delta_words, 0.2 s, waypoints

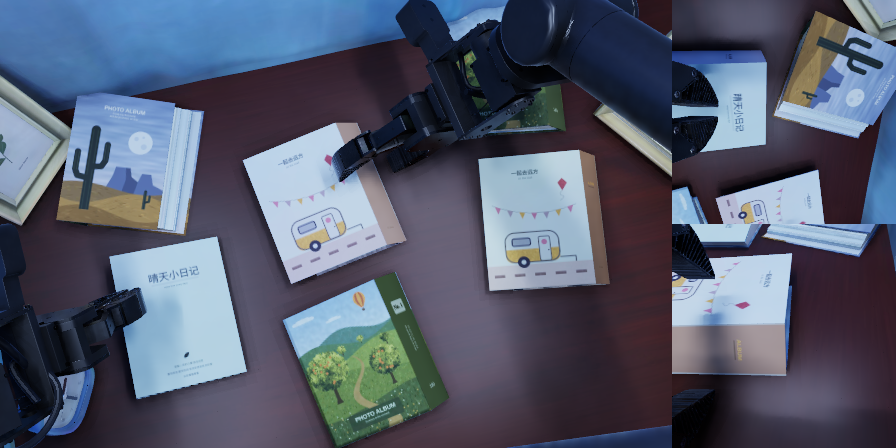R 35 915 243, -57 78 -25, 73 63 28, 95. L -238 827 63, 26 89 37, 93 -33 14, 8. Camera 950, 0 98 18, 100 0 0

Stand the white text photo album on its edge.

R left 4 down 5 near 2 tipaway 3 tipright 7 L left 32 down 14 near 2 tipnear 2 ccw 1 tipright 5 close 8
